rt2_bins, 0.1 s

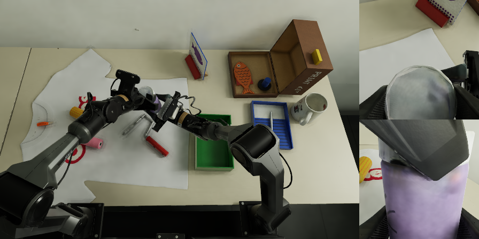R 391 75 112, 54 82 -17, 84 -52 16, 62. L 388 91 182, 60 -40 -69, -41 -90 16, 63. Camera 2 -1 874, 39 -3 -92, -2 -100 3

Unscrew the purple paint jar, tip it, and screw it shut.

0 128 129 128 128 128 128 135 128 128 128 128 132 141 134
